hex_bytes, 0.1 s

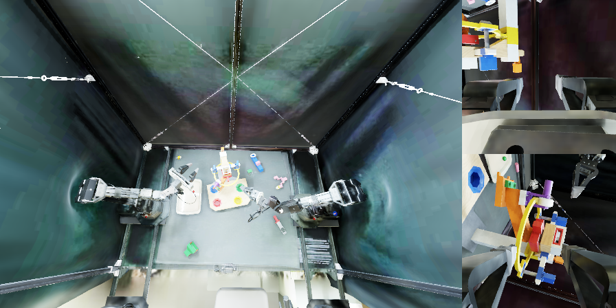R 87 1017 291, -85 22 48, -27 -96 -3, 45. L -177 983 401, 59 23 78, -80 0 60, 38. Camera 1240, 2 90 44, 100 -2 0

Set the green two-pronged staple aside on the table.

7B87C583587887D76A4428008008008008008005EB
